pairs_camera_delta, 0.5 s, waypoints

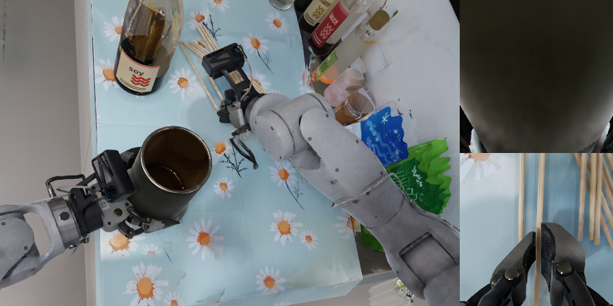R -6 -98 837, -43 -24 87, 85 -45 29, 4. L -112 54 700, 82 -32 47, 45 86 -21, 119. Camera 698, 35 -39 -85

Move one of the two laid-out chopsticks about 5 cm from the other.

R: position x=+6 y=-8 z=-11 rotation rx=+0.9 ry=+0.2 rz=+0.1 grip=-4 | L: position x=+0 y=+0 z=+0 grip=+1
